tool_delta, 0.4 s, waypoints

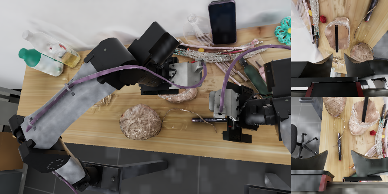R -53 621 86, -86 51 7, 9 2 100, 86. L -223 558 194, 6 99 15, -8 16 -98, 41. Camera 703, -41 88 24, 91 42 0

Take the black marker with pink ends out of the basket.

R500500500500500500501 L500495540500499499491
